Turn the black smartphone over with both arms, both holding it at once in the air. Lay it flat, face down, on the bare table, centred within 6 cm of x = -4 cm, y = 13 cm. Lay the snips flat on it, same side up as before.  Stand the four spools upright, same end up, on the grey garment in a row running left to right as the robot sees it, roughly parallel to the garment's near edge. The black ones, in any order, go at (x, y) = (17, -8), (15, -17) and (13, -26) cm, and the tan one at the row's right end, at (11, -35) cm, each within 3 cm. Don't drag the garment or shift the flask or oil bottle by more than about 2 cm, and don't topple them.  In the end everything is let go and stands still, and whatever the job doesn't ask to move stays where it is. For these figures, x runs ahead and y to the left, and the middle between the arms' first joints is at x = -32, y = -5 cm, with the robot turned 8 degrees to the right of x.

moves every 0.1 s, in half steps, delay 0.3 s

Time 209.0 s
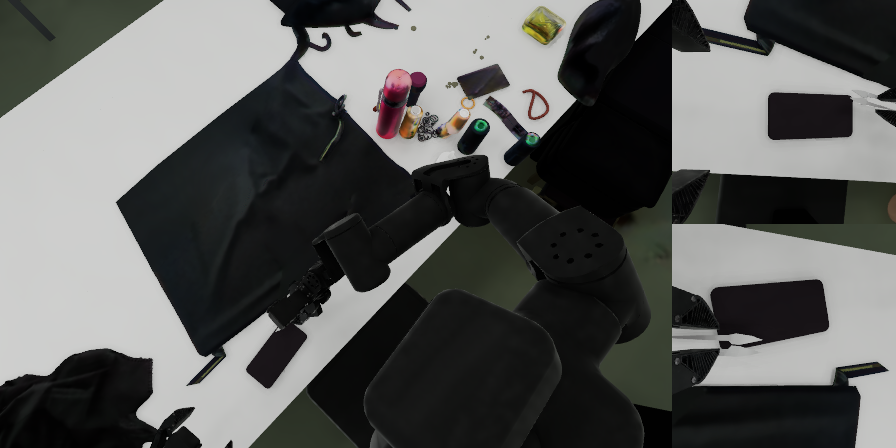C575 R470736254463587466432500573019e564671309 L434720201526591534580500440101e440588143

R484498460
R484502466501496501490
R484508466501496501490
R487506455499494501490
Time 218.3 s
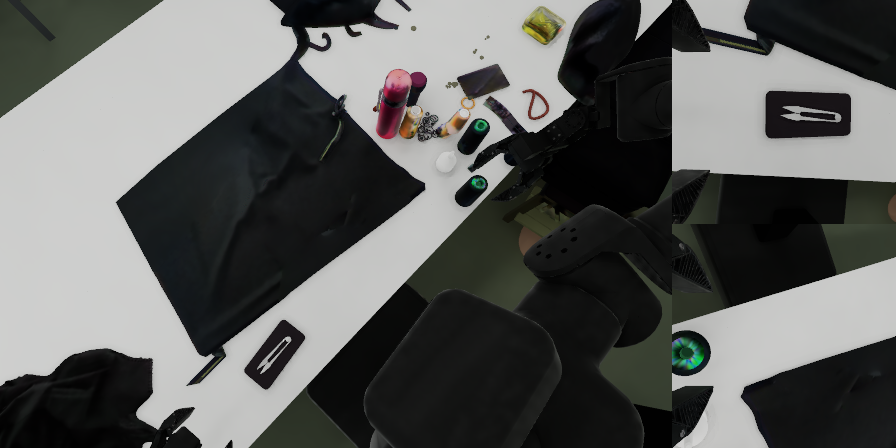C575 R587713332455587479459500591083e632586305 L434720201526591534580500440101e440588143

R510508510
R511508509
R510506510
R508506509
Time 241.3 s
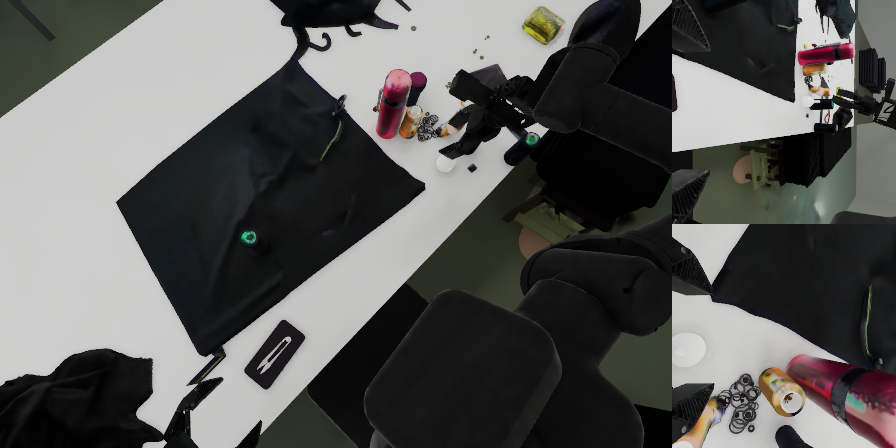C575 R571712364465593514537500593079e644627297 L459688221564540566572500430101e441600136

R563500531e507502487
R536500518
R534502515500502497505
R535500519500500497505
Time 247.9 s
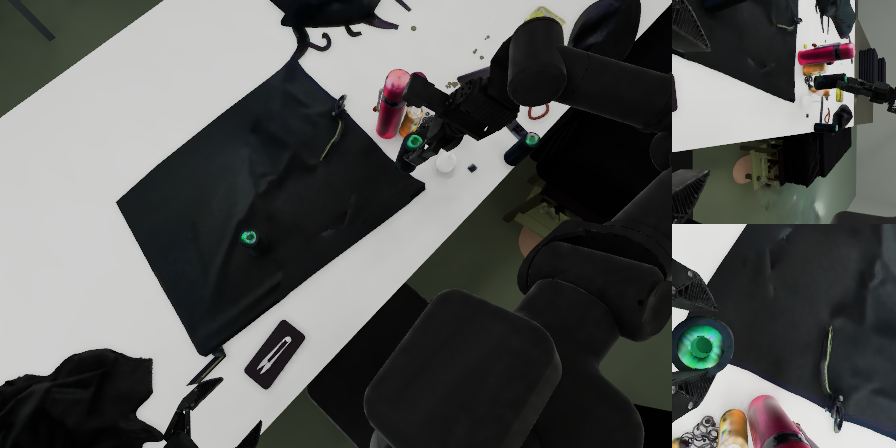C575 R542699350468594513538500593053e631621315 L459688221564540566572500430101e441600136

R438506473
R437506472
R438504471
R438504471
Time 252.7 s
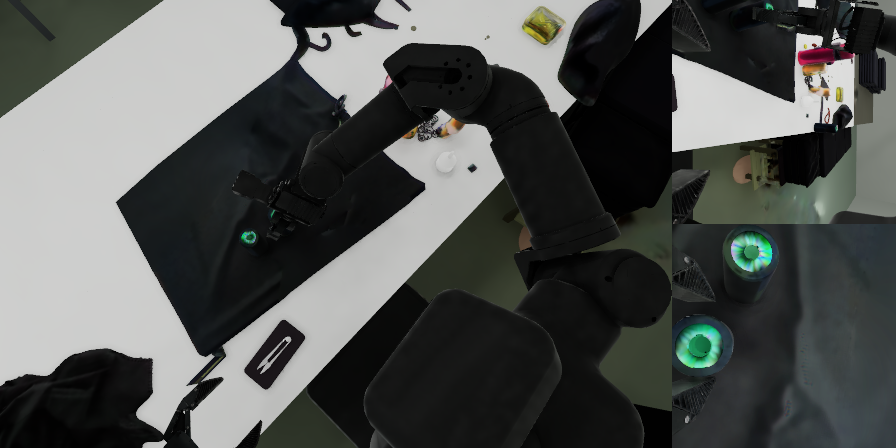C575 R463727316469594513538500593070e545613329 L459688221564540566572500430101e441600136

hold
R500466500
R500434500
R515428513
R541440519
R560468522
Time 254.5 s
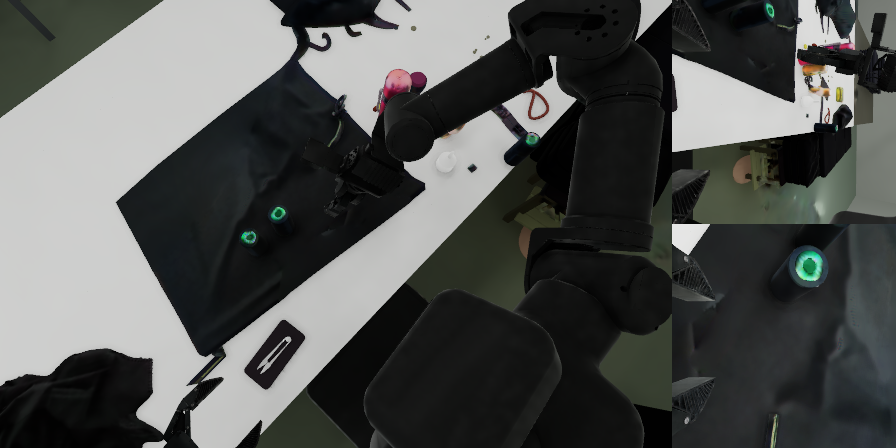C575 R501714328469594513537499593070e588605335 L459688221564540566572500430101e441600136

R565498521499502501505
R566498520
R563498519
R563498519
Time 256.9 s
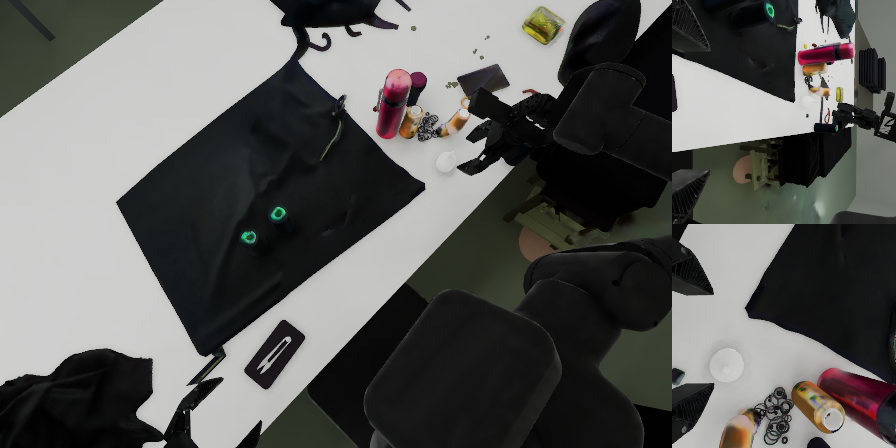C575 R580712352468594512537500593079e649625285 L459688221564540566572500430101e441600136

R575500520
R573500521e505496479
R572500520e505500482
R569500520
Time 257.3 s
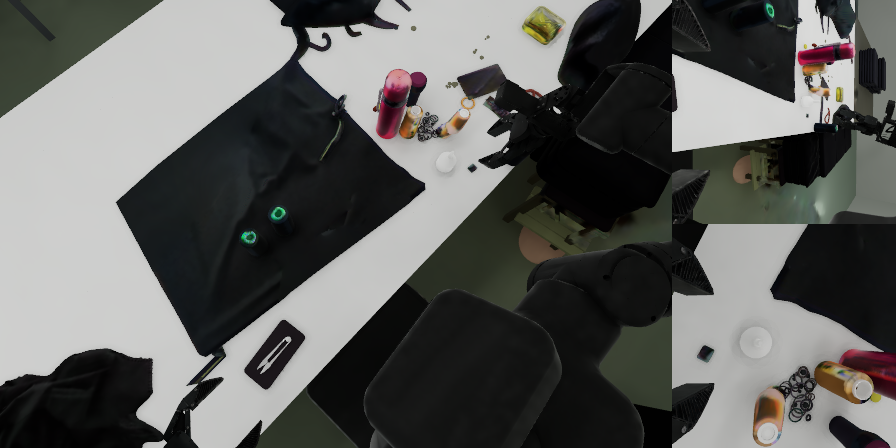C575 R594712356468594512537500593079e651621280 L459688221564540566572500430101e441600136

R572502520
R575502520
R570502518
R545502509
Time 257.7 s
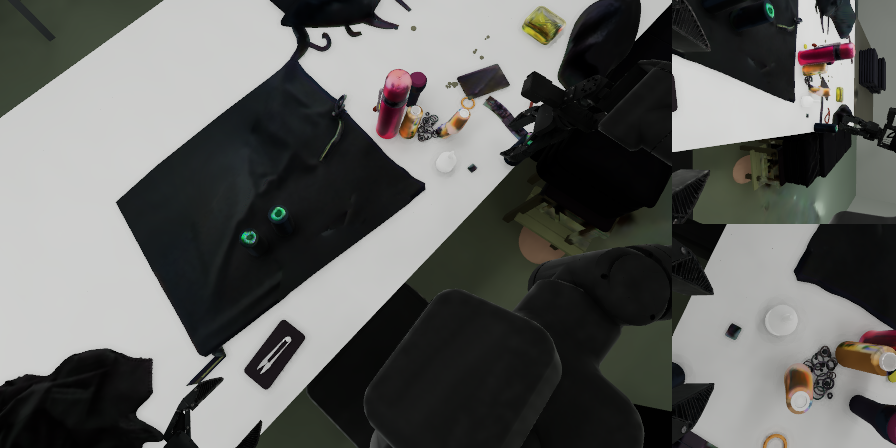C575 R609712361468594513537500593079e652619277 L459688221564540566572500430101e441600136

R538504508499500499505
R539502509499500499505
R542504509
R528502506
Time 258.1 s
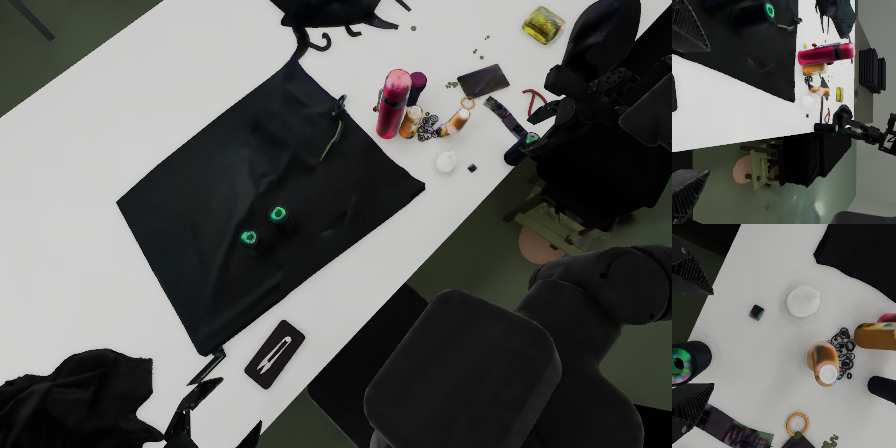C575 R618712364468594513537500593080e652619276 L459688221564540566572500430101e441600136

R521508505
R518510505
R517510503
R514508503
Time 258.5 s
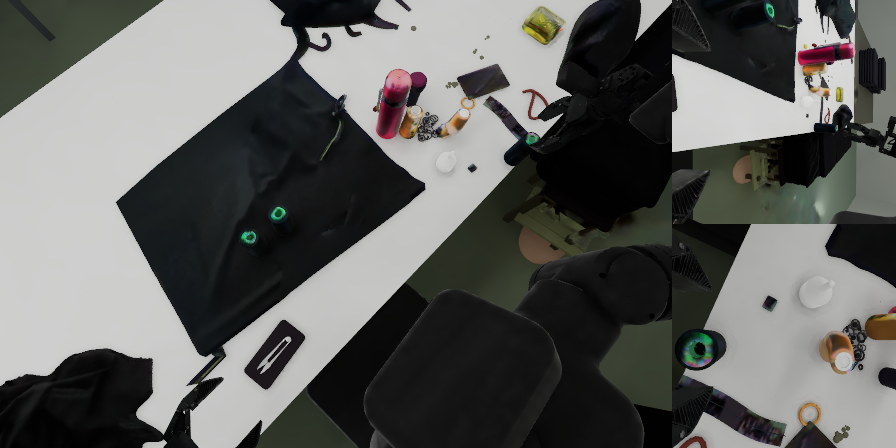C575 R625713366469594513538500593084e652619277 L459688221564540566572500430101e441600136

R513510502
R514510503
R514508503
R508504503
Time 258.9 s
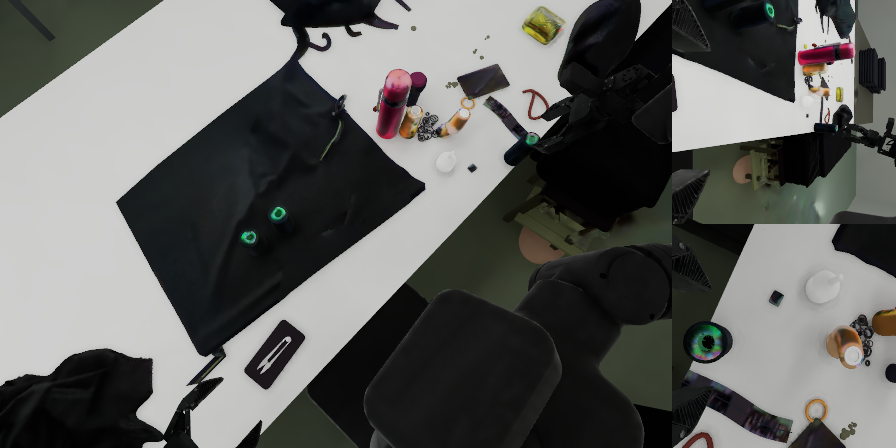C575 R628714367469594513538500593084e652619278 L459688221564540566572500430101e441600136

R503502500
hold
hold
hold
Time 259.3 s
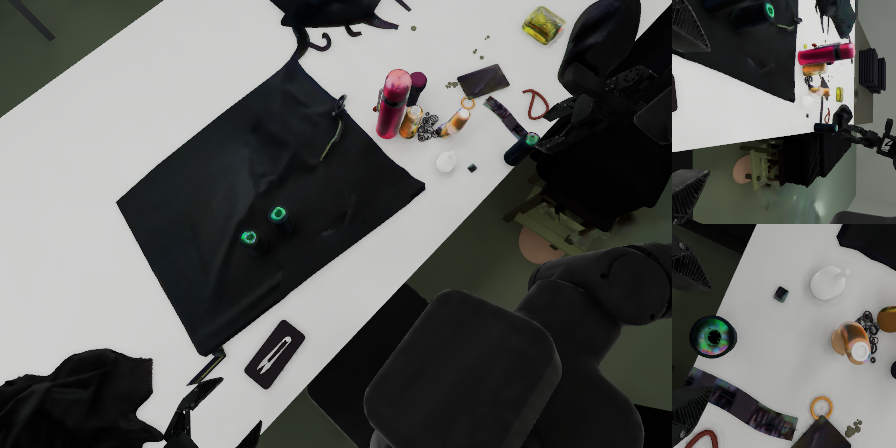C575 R630715367469594513538500593084e652620279 L459688221564540566572500430101e441600136

R500514497
R499526499
R499534499
R497532500
R496528499
R497516500
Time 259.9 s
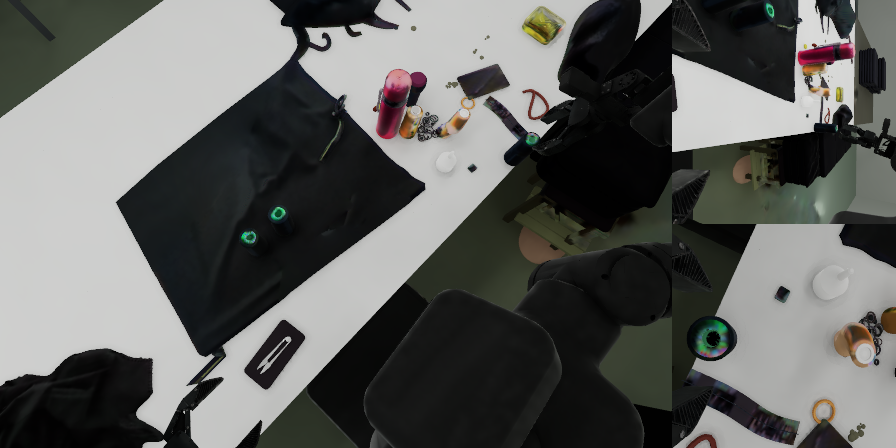C575 R629720367469594512538500593084e651621279 L459688221564540566572500430101e441600136

R500512500
R499514501
R497516500
R497514500
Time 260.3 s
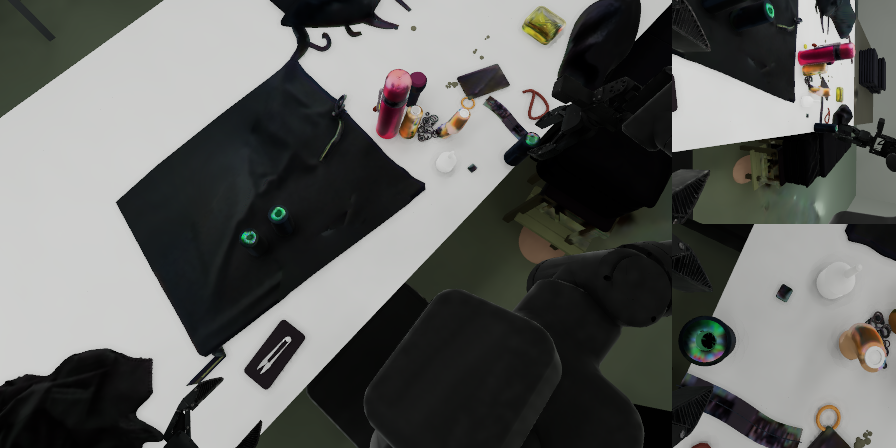C575 R629723367469594512537500593084e651623281 L459688221564540566572500430101e441600136

R500514500
R500514500
R499508501501500501460
R499502501501500501460
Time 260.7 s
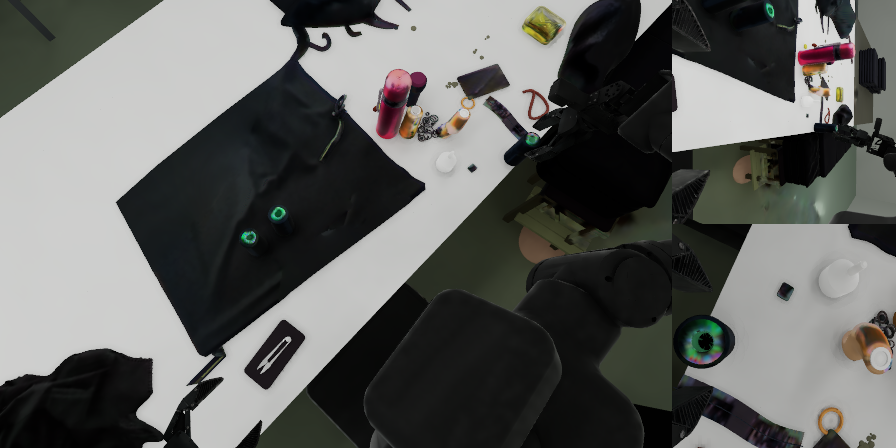C575 R628727366469594512537500593084e651624281 L459688221564540566572500430101e441600136

R501500501500500500460
R503500500500500500460
R503500500500500500460
R501500499500502500460
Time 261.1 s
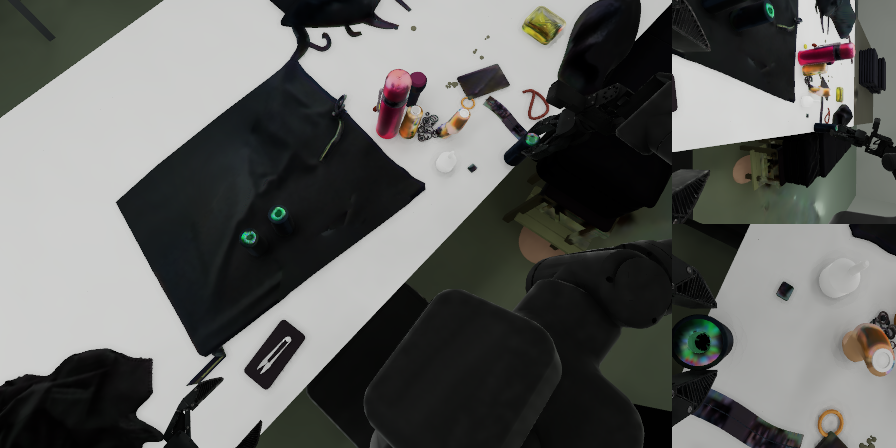C575 R628728367469594512537500593052e650624282 L459688221564540566572500430101e441600136

R501500499500502500460
hold
hold
hold
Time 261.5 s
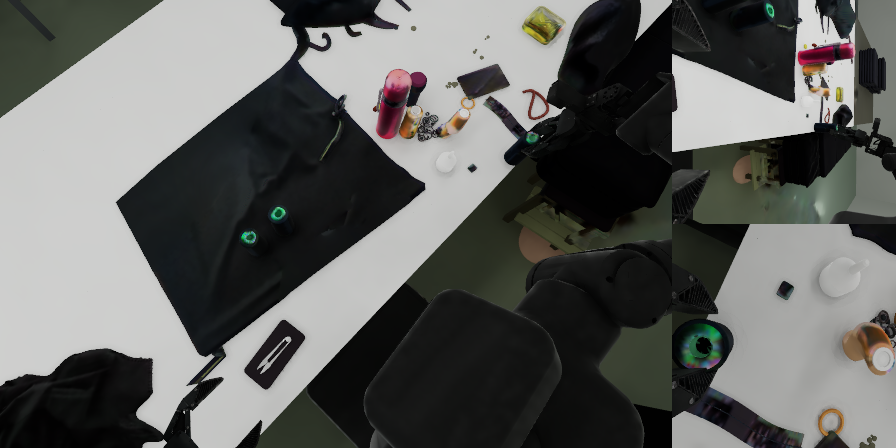C575 R628728367469594513537500593047e651624281 L459688221564540566572500430101e441600136

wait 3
R500468500
R500434500
R497402506
R497388506
R479396501
R458410496
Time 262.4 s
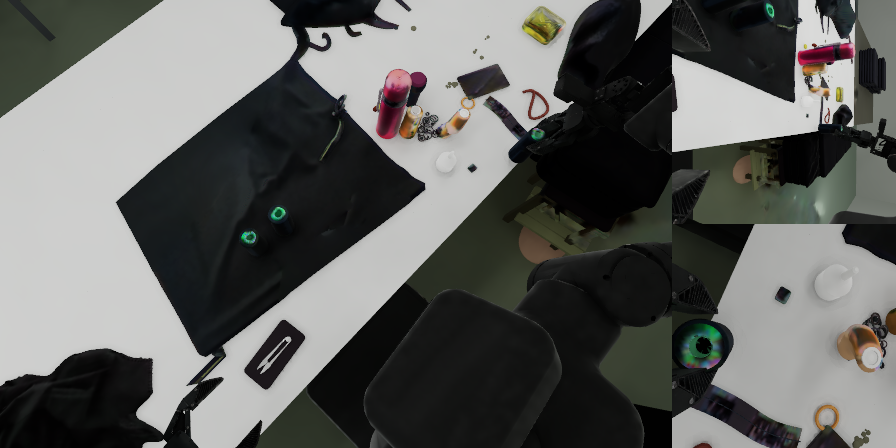C575 R628717366469594512538501592047e652620278 L459688221564540566572500430101e441600136

R439446489
R432474488
R430492485
R428496486
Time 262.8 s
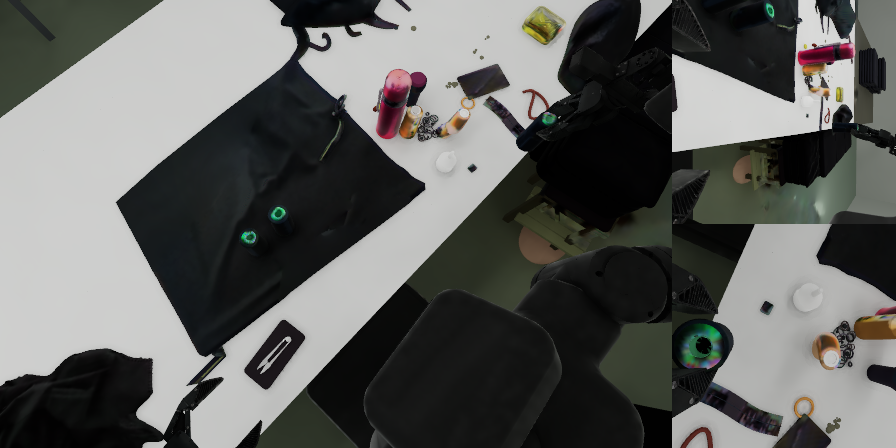C575 R621700365469594513539500592047e653615275 L459688221564540566572500430101e441600136

R427496487
R424496487
R425496489
R424496487
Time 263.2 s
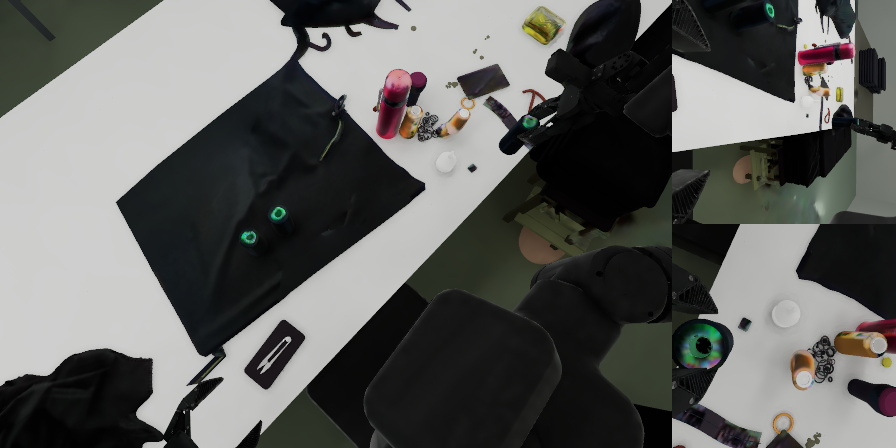C575 R608699361470594512539501592047e652616276 L459688221564540566572500430101e441600136

R425496489
R425496486
R425498486
R425498486e485534537
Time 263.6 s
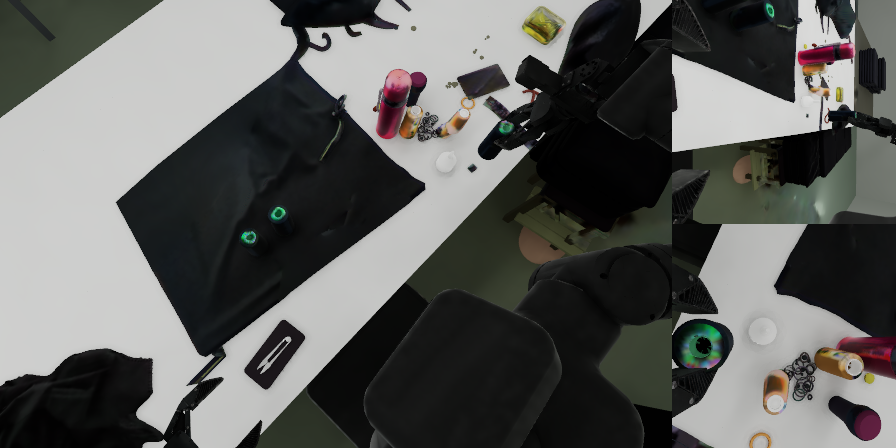C575 R594699358470594513539500592047e651619280 L459688221564540566572500430101e441600136

R424496487e482534539
R421496487
R422496489
R425496489
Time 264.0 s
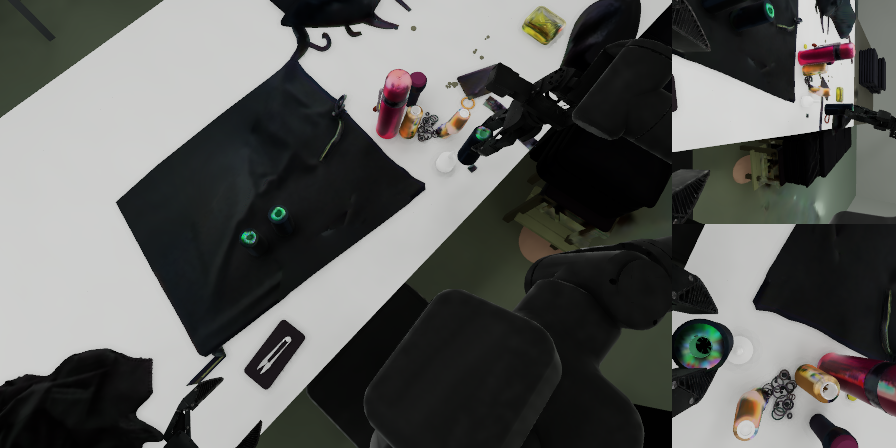C575 R582700355470595512539500592047e649623286 L459688221564540566572500430101e441600136

R425494489
R427494490e471490553
R425494492e471474553
R432498490
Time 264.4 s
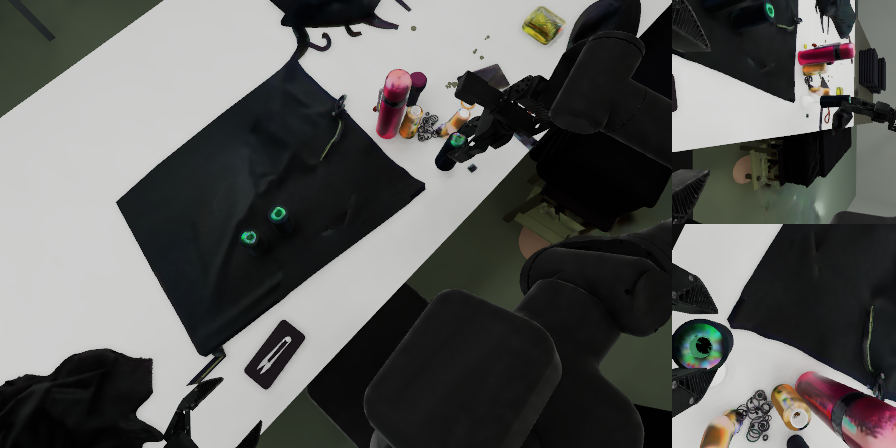C575 R566700350470595512538500592047e643627297 L459688221564540566572500430101e441600136

R434500489
R432500490
R432500488
R434502486
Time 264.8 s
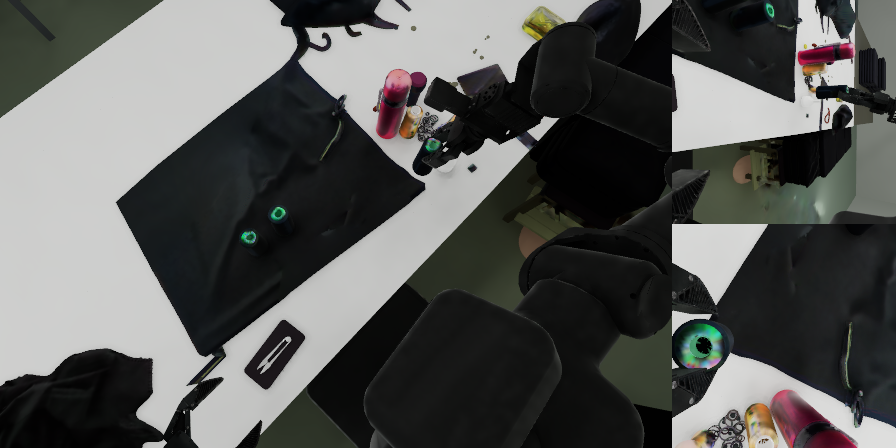C575 R551700347469594513538500592047e636624308 L459688221564540566572500430101e441600136

R434504486
R434504486
R432502485
R432502485
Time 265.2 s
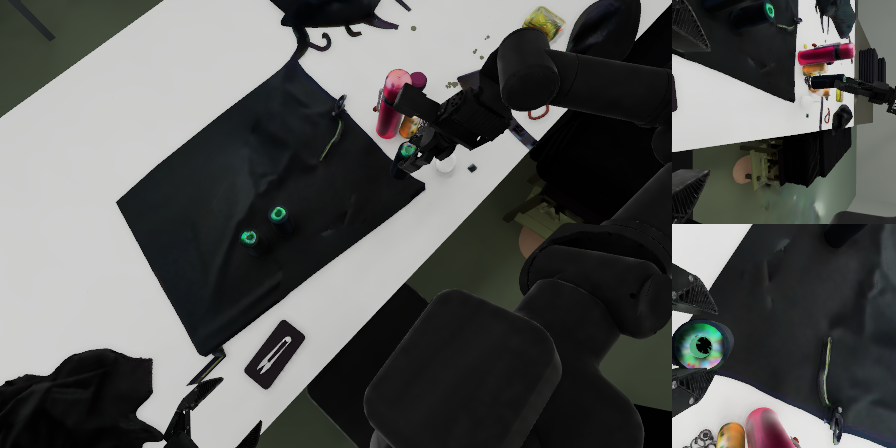C575 R537699344469594513538500592047e627618318 L459688221564540566572500430101e441600136

R434504486
R435504485
R435502485
R432502485
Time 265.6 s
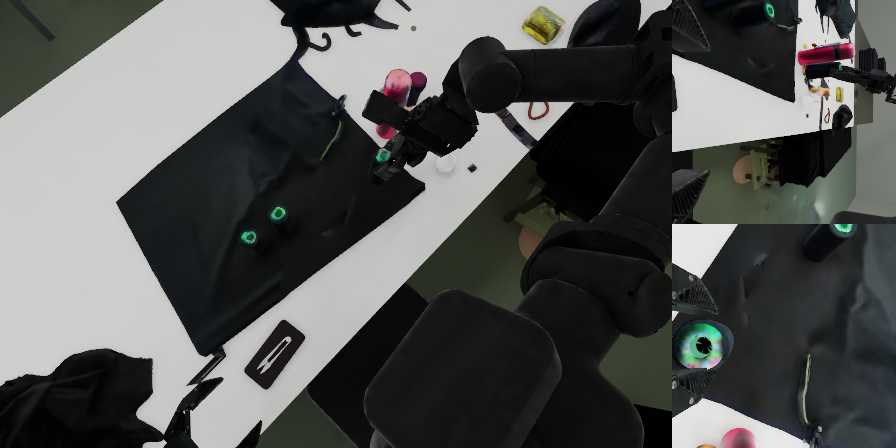C575 R524700341469594513538500592047e617612325 L459688221564540566572500430101e441600136

R431502486
R431502486501498501490
R429502487
R431504486
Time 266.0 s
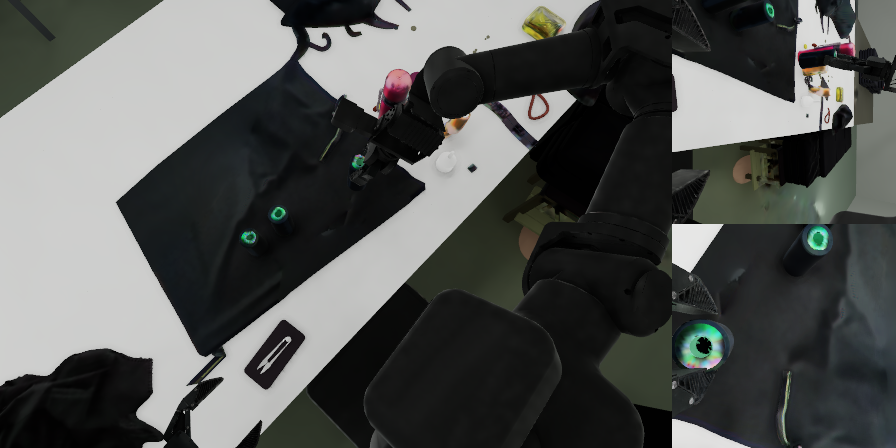C575 R511700338469594512538500592047e604607331 L459688221564540566572500430101e441600136

R431508486
R431510486
R434520486
R435528488
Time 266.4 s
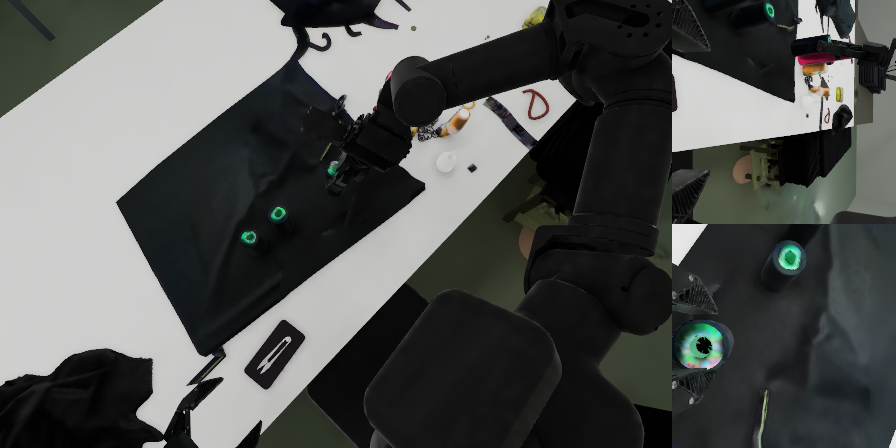C575 R495701334468594512538500593047e588605335 L459688221564540566572500430101e441600136

R449544488
R461554491
R480560494
R493554498
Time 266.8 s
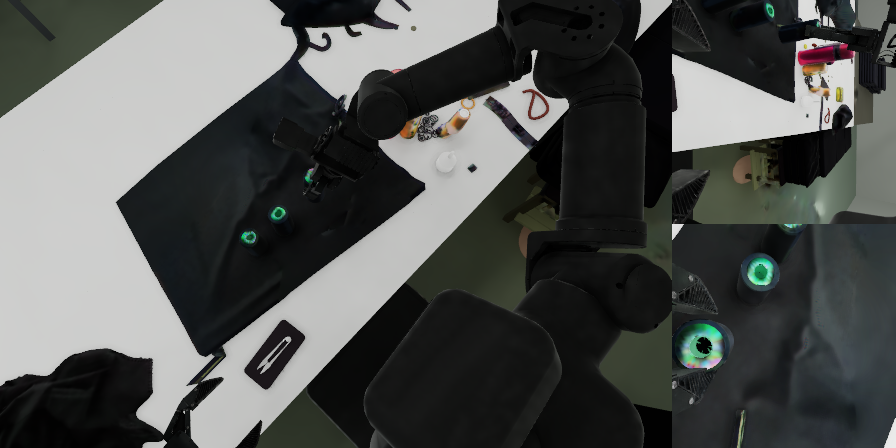C575 R484706332468594513538500593047e576606335 L459688221564540566572500430101e441600136

R500546500
R497526500
R497520500
R496520501
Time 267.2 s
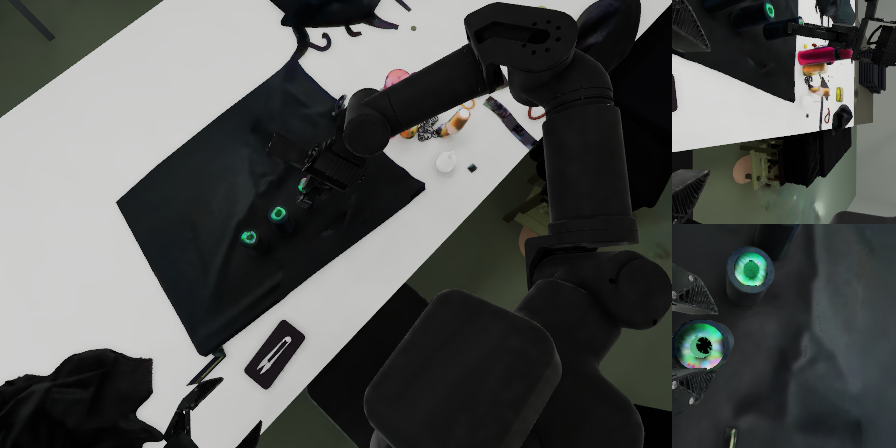C575 R481718331468594513537500593047e569611335 L459688221564540566572500430101e441600136

R499522501
R497518500
R496514501
R496514501
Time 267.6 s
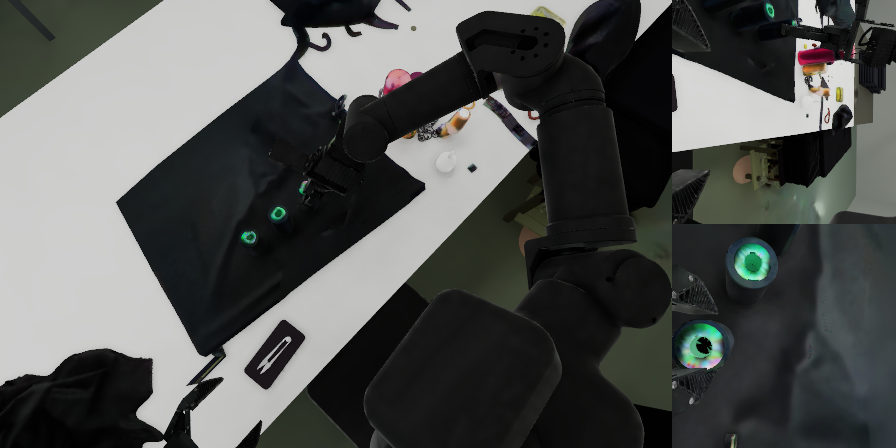C575 R481722331468594513537500593047e568613335 L459688221564540566572500430101e441600136

R497514500
R497514500
R496508501
R497502503
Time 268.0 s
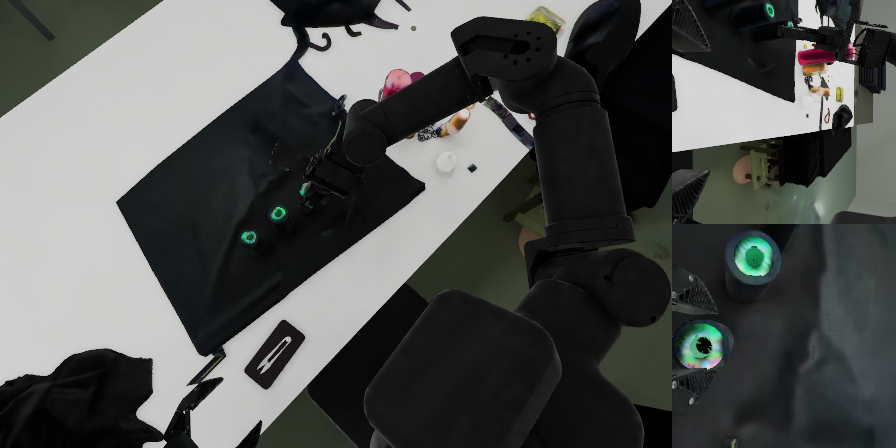C575 R481725331468594513538500593047e567615335 L459688221564540566572500430101e441600136

R496500501
R496498501
R496498501
hold
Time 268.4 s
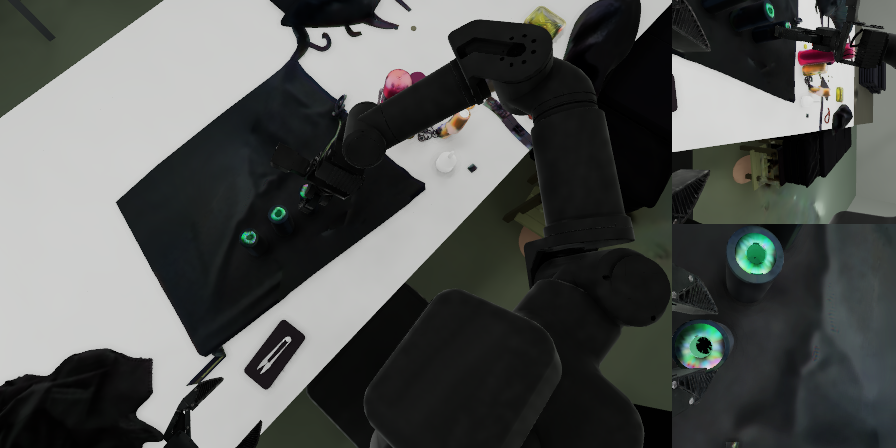C575 R480726331468594513537500593047e567616335 L459688221564540566572500430101e441600136

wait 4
R500500500500500500522
R500500500500500500522
R500500500500500500520
R500500500500500500509
hold
hold
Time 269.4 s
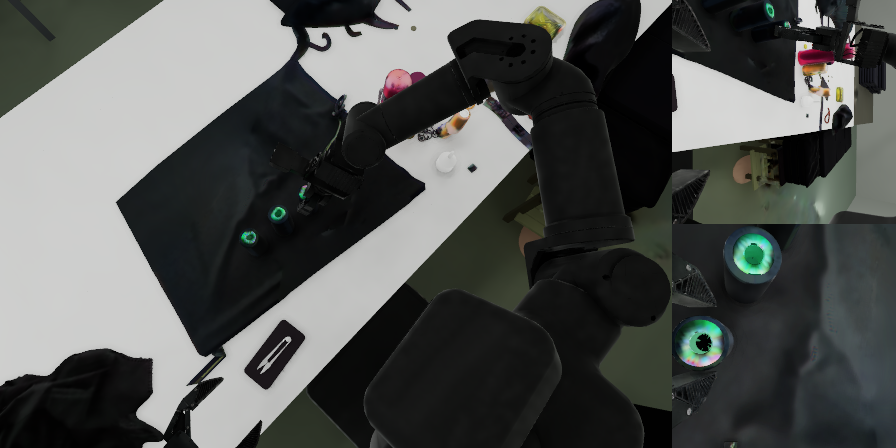C575 R480726331468594513537500593063e567616335 L459688221564540566572500430101e441600136

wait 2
R501468501
R501436501
R520428509
R544440513501502504500
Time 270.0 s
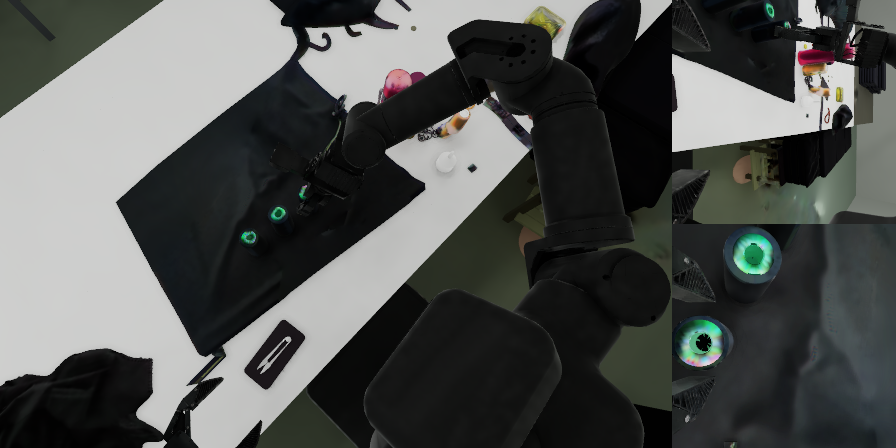C575 R481725331469594513537500593068e568615335 L459688221564540566572500430101e441600136

R563470517
R568492518503502503500
R570502515
R572500514500502503500
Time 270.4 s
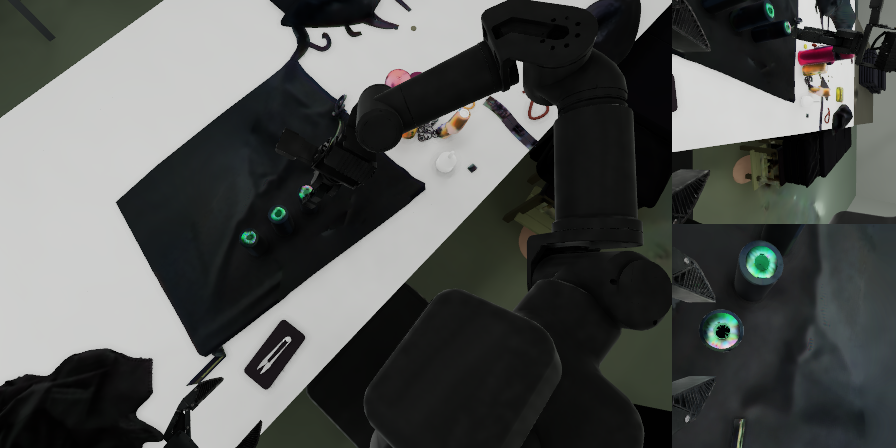C575 R488713333467593514538500592068e579610336 L459688221564540566572500430101e441600136

R568498515
R570500515500502503500
R568500515501502504500
R571502513
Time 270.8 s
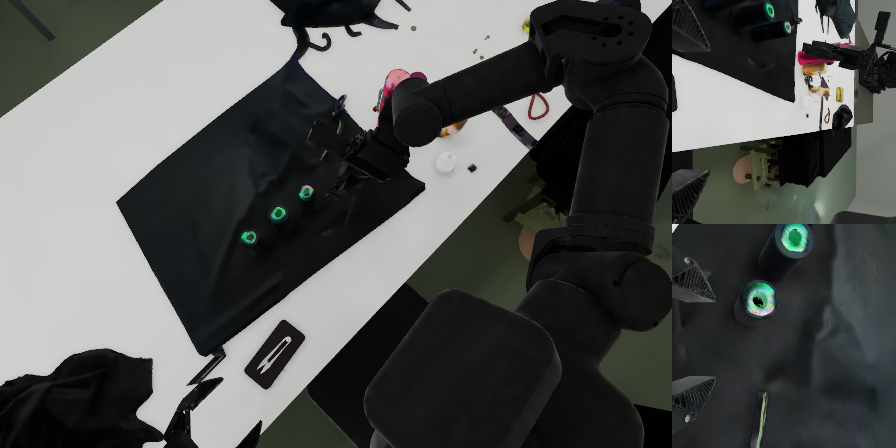C575 R500713337465593515539499592068e593611334 L459688221564540566572500430101e441600136

R571500513500504503500
R568498515
R568500515500504503500
R565498518
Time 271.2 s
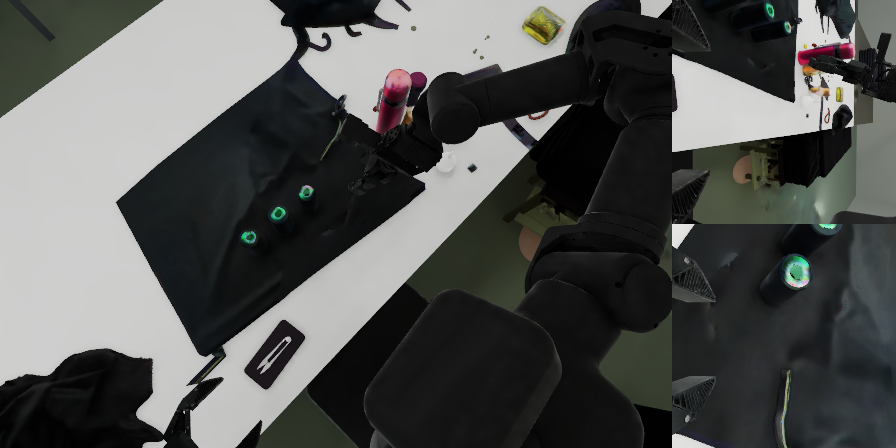C575 R516713341463591517540499592068e611614328 L459688221564540566572500430101e441600136

R566500520500502503500
R560496525501502504500
R560496531501504504500
R556496535501504504500
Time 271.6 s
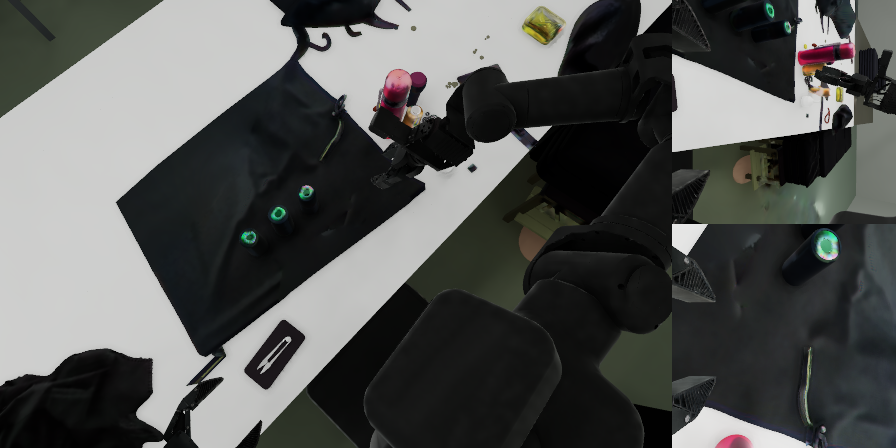C575 R530713345462591518541499591068e625618320 L459688221564540566572500430101e441600136

R552496542501504504500
R550496549501504504500
R546498556501504504500
R540500559
